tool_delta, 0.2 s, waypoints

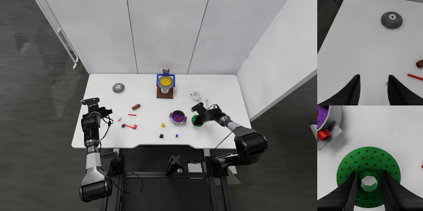R 263 963 416, -15 95 26, 84 -2 54, 28. L -316 797 396, -16 75 64, 97 1 24, 32. Camera 1043, 1 88 47, 100 -1 0

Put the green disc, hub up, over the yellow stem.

R544445452505517460473 L500500500500500500501
